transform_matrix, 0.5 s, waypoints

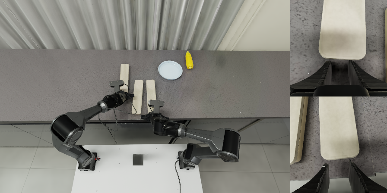R 205 -86 46, 59 8 -81, -4 -99 -13, 21. L 350 88 14, 59 -6 -81, 6 -99 12, 20. Camera -134 -23 826, 51 -2 -86, -1 -100 2
right matrix: 0.809 -0.043 0.587 0.205 -0.109 -0.991 0.079 -0.086 0.578 -0.128 -0.806 0.046; gripper: 0.021
left matrix: 0.809 0.056 0.585 0.350 0.113 -0.992 -0.061 0.088 0.577 0.116 -0.809 0.014; gripper: 0.020

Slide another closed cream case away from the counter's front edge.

right matrix: 0.805 -0.046 0.591 0.207 -0.109 -0.992 0.071 -0.087 0.583 -0.122 -0.804 0.029; gripper: 0.020
left matrix: 0.809 0.056 0.585 0.350 0.116 -0.991 -0.066 0.087 0.576 0.121 -0.809 0.014; gripper: 0.019
